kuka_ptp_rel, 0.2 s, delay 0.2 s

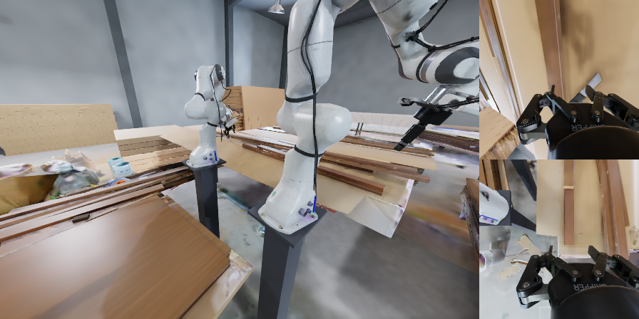R joints -20 -11 -17 -137 15 115 45, 367 -537 565, 2 34 -94, 100 -2 1, 87. L joints 57 32 -20 -120 -41 169 -9, 517 734 385, 47 2 -88, -88 2 -47, 76. Camera -492 -571 737, 61 71 -36, 76 -65 1

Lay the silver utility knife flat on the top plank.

R: GRIP(86.9)
L: PTP_REL {A1 -3.69, A2 1.52, A3 5.08, A4 5.16, A5 8.49, A6 -7.76, A7 -3.22}
L: GRIP(53.6)
